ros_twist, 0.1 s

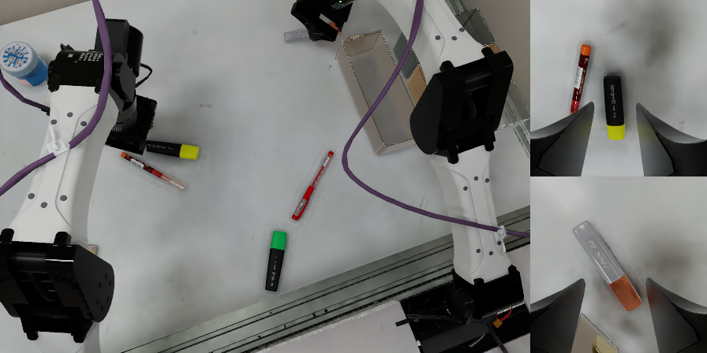R 584 -263 43, 38 38 -84, 79 -61 8, 63. L 460 128 56, 18 23 -96, 85 -53 3, 42. Camera 142 4 753, 24 -9 -97, -34 -94 0

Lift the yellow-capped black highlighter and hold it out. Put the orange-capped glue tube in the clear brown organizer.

right_twist: {linear: {x: 0.000, y: 0.000, z: 0.000}, angular: {x: 0.00, y: 0.02, z: -0.04}}
right_gripper: {position: 0.063}
left_twist: {linear: {x: 0.025, y: -0.020, z: -0.010}, angular: {x: -0.03, y: 0.04, z: 0.12}}
left_gripper: {position: 0.042}
